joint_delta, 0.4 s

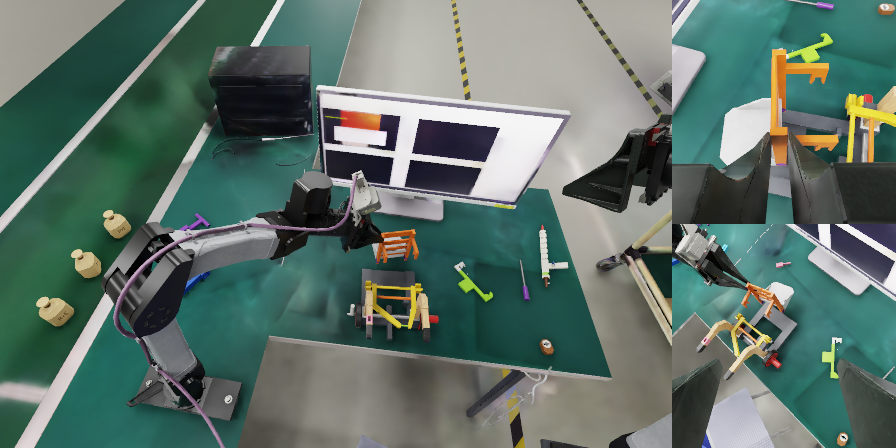R joints 22 98 146 -77 -27 1, 300 -211 476, 54 72 -43, 70 -67 -23, 87. L joints -34 97 63 14 35 13, 347 72 199, 31 -91 -29, -95 -32 -2, 12. Camera -141 80 869, 60 11 -79, 18 -98 0

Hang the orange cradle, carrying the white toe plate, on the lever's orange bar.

L502515440548616548488
